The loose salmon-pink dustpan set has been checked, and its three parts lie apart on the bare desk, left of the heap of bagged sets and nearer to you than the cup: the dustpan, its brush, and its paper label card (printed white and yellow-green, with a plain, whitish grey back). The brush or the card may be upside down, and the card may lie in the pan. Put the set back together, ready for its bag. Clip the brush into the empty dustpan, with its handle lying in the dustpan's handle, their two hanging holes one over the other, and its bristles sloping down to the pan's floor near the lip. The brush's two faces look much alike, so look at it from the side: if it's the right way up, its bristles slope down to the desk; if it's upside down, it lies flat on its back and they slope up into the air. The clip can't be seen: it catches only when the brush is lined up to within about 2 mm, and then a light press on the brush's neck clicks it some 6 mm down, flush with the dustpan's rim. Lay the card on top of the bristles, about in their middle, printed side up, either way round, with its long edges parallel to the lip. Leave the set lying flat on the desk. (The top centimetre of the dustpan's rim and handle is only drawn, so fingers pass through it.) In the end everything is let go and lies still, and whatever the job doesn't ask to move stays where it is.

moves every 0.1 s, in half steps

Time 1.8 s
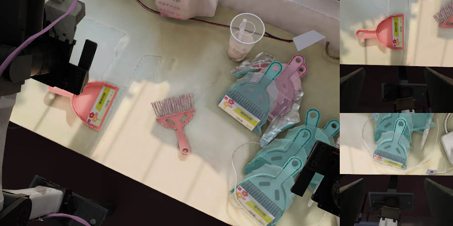C574 R571663263517589543591503458087 L448662321519587546592501460087

L501510502498500501500
L502522504495500502500
L505570511484498507481
L507608521474498512481
L511648524463498515489
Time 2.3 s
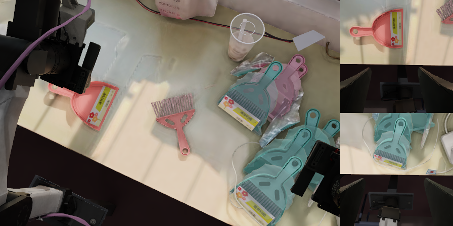C574 R571663263517589543591503458087 L449671322518590539591500460069

L510666526458496519500
L509674525456496520500
L506674524458494519500
L505664522463494519500
L504652518466496517500
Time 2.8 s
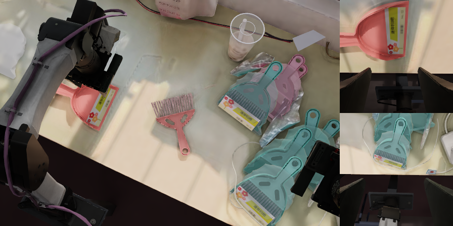C574 R571663263517589543591503458087 L451711328505600506593498462069

L502616510479498512500
L500584504488498508500
L498544501
L499524503
L500514500
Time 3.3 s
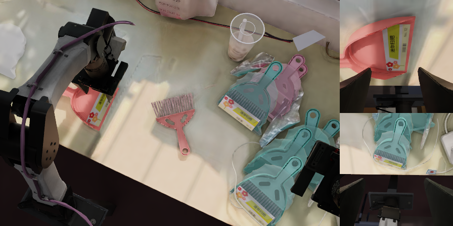C574 R571663263517589543591503458087 L452724329502600498593498463069

L501510502
L499508503
L499508503
L499508503
L499508503
L499508503
L499508503
L499508503
L500506500
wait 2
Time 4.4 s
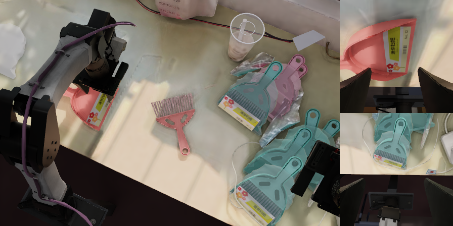C574 R571663263517589543591503458087 L452725329501600498593499463069

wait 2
L499508498
L499514494
L498526486
L496532482500502500500
L496530482
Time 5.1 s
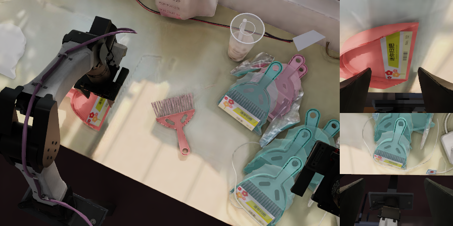C574 R571663263517589543591503458087 L451731327500600498593499463069

L497522488
L499516494
L499510498
L499510498
L500510500
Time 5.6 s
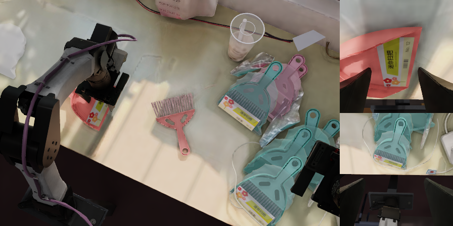C574 R571663263517589543591503458087 L451735326500600498593499463069

L500508500
L498512496498502501500
L498518495496502500500
L498518495
L498516495
L498518495
L498518495
L498516495
L499516494
L499518494
L498518495
L498516495
L499518494
L499516494
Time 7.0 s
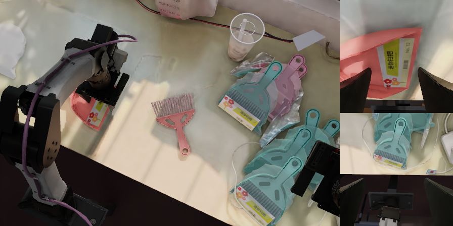C574 R571663263517589543591503458087 L451736326500600499593500463068

L498516495494502501466
L498516495496502500466
L503516492494500496480
L503516492494500496495
L503516492494502496495
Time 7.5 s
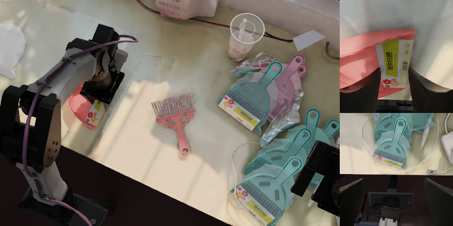C574 R571663263517589543591503458087 L450736326497600499593502462040

L503516492494502496495
L503508492494500496505
L503500492494500496500
L503476492494500496500
L503452492494500496500
L511438500
L521430517507500492500
L557438509511500491500
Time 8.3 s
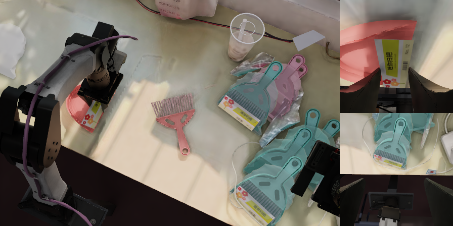C574 R571663263517589543591503458087 L450731323495600493593502462040

L592446496513500490500
L615468488513500490500
L615486483513496490500
L580504492511492491500
L547518503507490490500
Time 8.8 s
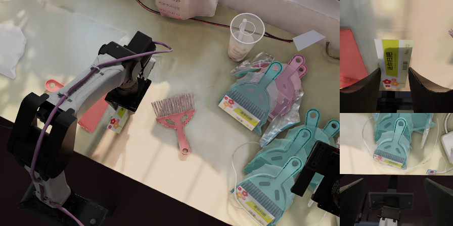C574 R571663263517589543591503458087 L469730320498600500591502458040

L518520501501492493500
L505522496497494497500
L502518495
L504516498
L501512497
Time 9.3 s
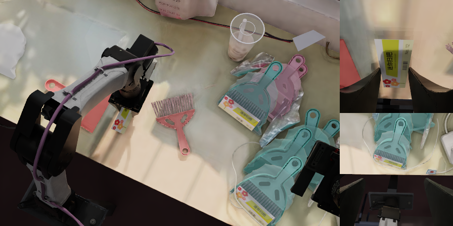C574 R571663263517589543591503458087 L470734320498600500592502461040

L501510497
L501506497
L504504498
hold
hold
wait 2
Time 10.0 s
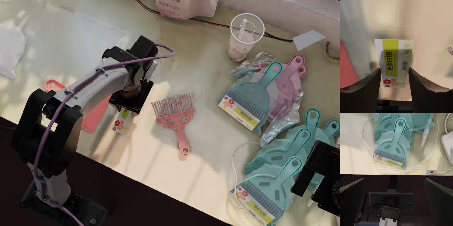C574 R571663263517589543591503458087 L470735320498600500592502461040

L502500499498498496517
L502500499498498496517
L500498500499500498511
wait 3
L498494501
L498488501
L498466501
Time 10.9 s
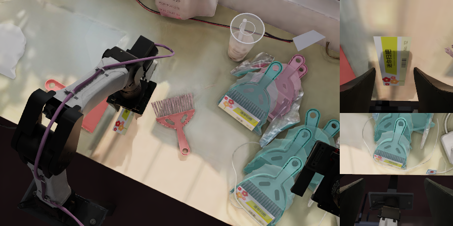C574 R571663263517589543591503458087 L470735319499600499592501461056

L499442503
L505420511
L511406524510498493500
L530416517516490491490
L546430510519480489490
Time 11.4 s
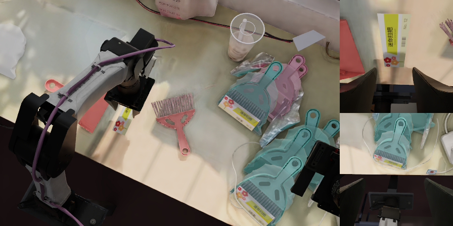C574 R571663263517589543591503458087 L471726318497600496593501463049

L589444488526456490494
L628448468531438490500
L656448461538420492500
L662448466542406492500
L635464483541412494500
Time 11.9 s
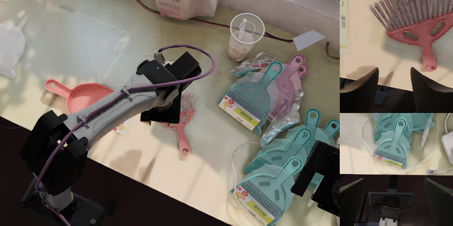C574 R571663263517589543591503458087 L494721308499600508600502491046

L607486494536420497500
L554514504522442501500
L522522514516462502500
L507508521513478501500
L499504513510488502500
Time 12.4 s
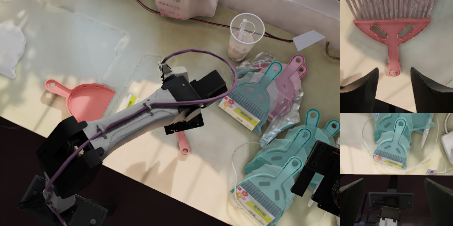C574 R571663263517589543591503458087 L508722306497598519597499522046

L495504509507494506500
L495502509506496504500
L493502510506498504500
L495500509506500504500
L494500507506500504500
L494500507506500504500
L494500507506500504500
L494500507506500504500
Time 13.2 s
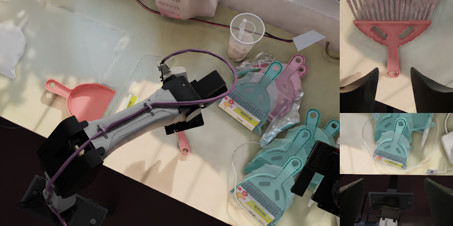C574 R571663263517589543591503458087 L508722306496598520597499525046

L494500507506500504500
L494500507504500505500
L496498506
L499498503
hold
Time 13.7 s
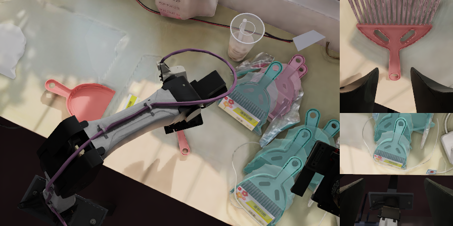C574 R571663263517589543591503458087 L507722307494597522597500525046

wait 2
L500506500
L502512499
L502530495502500499500
L501544493504502498500
L498546486
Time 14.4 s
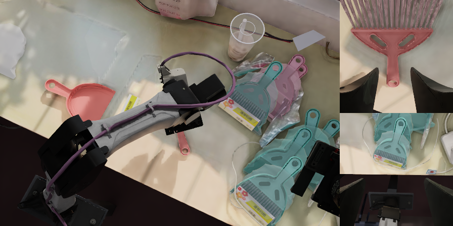C574 R571663263517589543591503458087 L507727307495597524597498525046

L497528488
L499522492
L500524496
L499526494501500502500
L499522492
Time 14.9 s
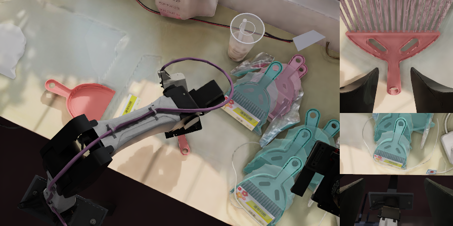C574 R571663263517589543591503458087 L507732306495597524597499525046

L499520494
L500518496
L500516496
L498516495
L498516496499502503500
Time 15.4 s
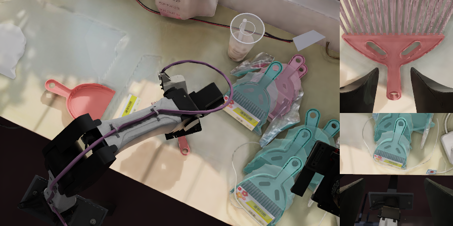C574 R571663263517589543591503458087 L507735306495597524597499525046

L498512495
L499510494
L500508496
L500508496
L500508496
L500508496
L500508496
L500508496
L500508496
L500508496
L500508496501502502460
L500508496501502502460
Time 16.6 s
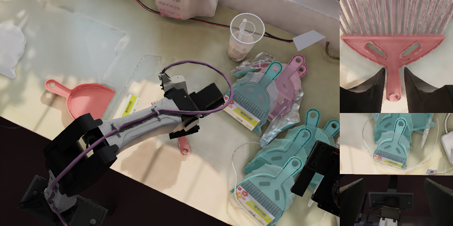C574 R571663263517589543591503458087 L508735306495597525597499525022

L498508495499502503473
L496508495499502503484
L496508495499502503484
L496508495499502503484
R491502504501494497463 L496500495
R484504509502488495463 L495492494
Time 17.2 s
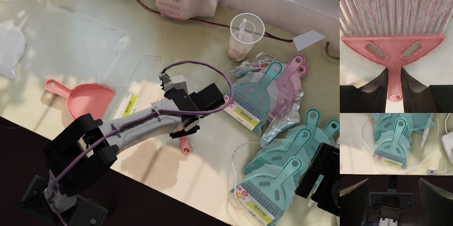C574 R571664264517589543591503458061 L508735306495597525597499525017

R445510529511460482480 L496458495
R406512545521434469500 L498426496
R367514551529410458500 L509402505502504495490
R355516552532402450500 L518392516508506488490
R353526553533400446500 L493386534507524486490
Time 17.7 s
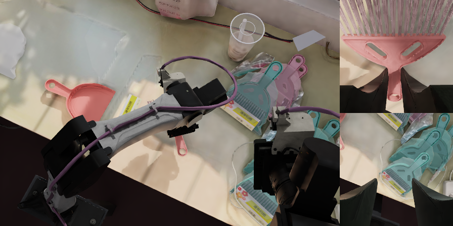C574 R547668277505574567599485508051 L505726305490597522597505523009

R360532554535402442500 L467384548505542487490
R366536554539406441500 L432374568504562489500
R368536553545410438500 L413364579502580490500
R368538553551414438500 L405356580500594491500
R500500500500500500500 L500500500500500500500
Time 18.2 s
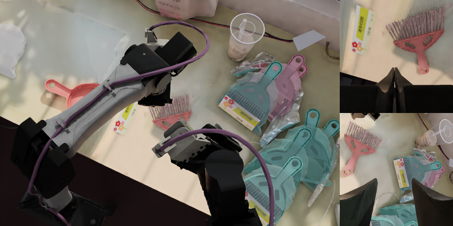C574 R518676290478553582568448552051 L489706319498597523600503494000

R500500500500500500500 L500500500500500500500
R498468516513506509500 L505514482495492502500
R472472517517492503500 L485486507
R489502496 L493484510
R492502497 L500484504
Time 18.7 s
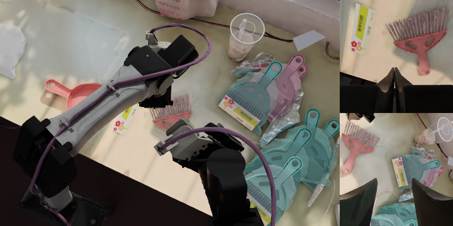C574 R520674292480551584570448548051 L490709317496598521600505496000

R492502497 L500484504
R498502495 L503488501502500495540
R505502491 L506492499502498495540
R530500478 L523510483503490492532
R552496464 L538528468504480489507
R559492460 L547542454502472490500
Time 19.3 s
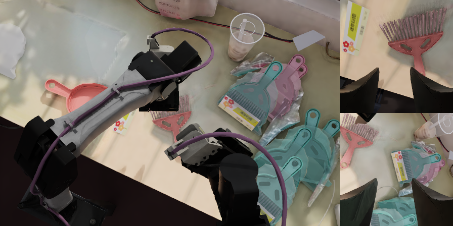C574 R526675288481552584571449548051 L494713315496597522600504501045

R548490465504494500500 L551542448504468489500
R529496476503492501500 L543532463505470491500
R512500483502490499500 L539536465505470491500
R501500488502492499500 L539540469505470491500
R500500491500494500500 L525534473503476497500
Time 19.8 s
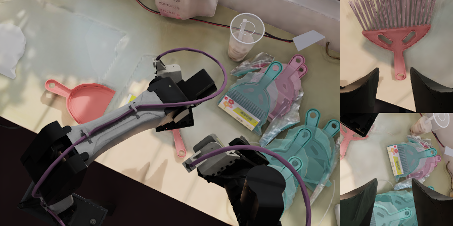C574 R531674285480550584571448548051 L502720307498597525599498515045

R501500493 L514540483501482497500
R502498495 L510542493501488497500
R500496496 L504538494500492500500
R502496495 L500536491
R503496497 L502530495
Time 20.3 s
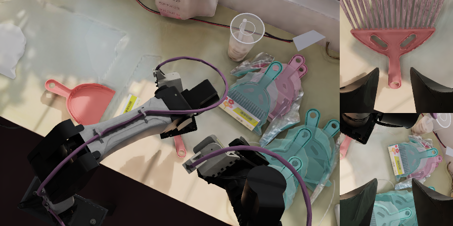C574 R531674285479551583570448549051 L505728305497597525597497523045

R503496497 L500526496
R503496497 L498522496
R503496497 L498520496
R503496497 L500520496
R500496496 L500516496
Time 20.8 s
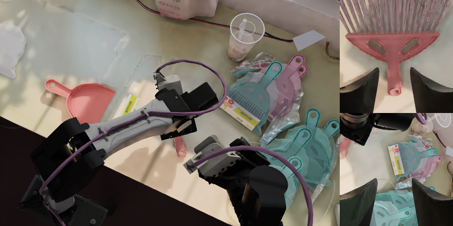C574 R531674284479551583570448549051 L505732305497597525597497524045

R498496496 L498516495
L498516495499500503500
L498512495
L499510494
L500504496
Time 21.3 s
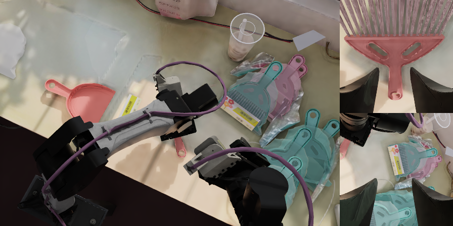C574 R531674284479550584570448549051 L504734305496597525597498524045

L500504496
L500504496
L500504496
L500504496
L500504496
L499504498
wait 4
L499502498
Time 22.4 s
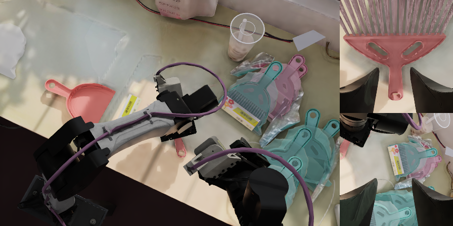C574 R531674284479550584570448549051 L504734305496597525597498524045

hold
L500508496499502503500
L504510494
L504510494
L504512494
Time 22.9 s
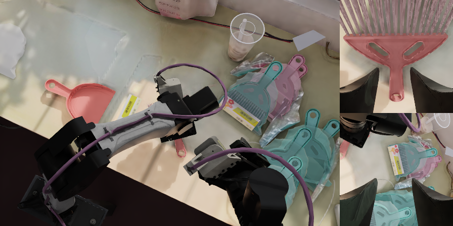C574 R531674284479550584570448549051 L504735304495597525597499523045

L504512494496500502460
L501512493496500502460
L503512492496500502473
L500512491496500502484
L501512493496500502484
L500512491496500502484
L501512493
L501512493
L500512491
L500512491
L500512491
L500512491
L500512491
L500512491
L500504491
L500498491
L501470493
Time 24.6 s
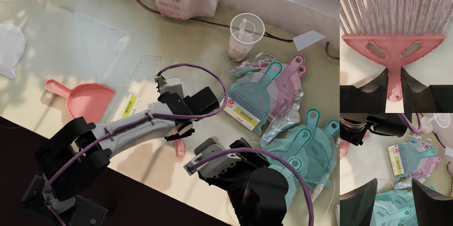C574 R531674284479550584570448549051 L504735304494597526597500523017

L501442493
L507422501
L517408512502504490490
L498394534505522487490
L477382550504538485490
